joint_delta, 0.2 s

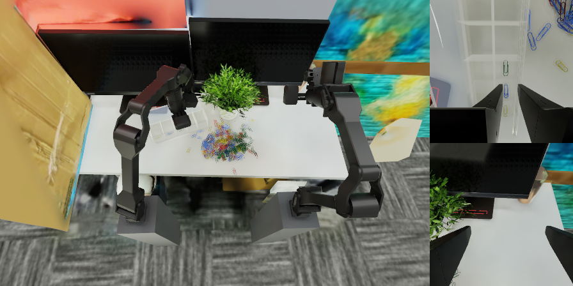R joints 0 71 73 -44 1 -1, 355 -312 273, 75 -1 -67, 0 -100 2, 86. L joints -22 121 105 -76 0 49, 370 158 95, -2 1 -100, -95 -33 2, 17. Camera -172 34 890, 47 -3 -88, -3 -100 2

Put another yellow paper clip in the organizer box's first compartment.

R500500500500500500501 L489488471517501445499
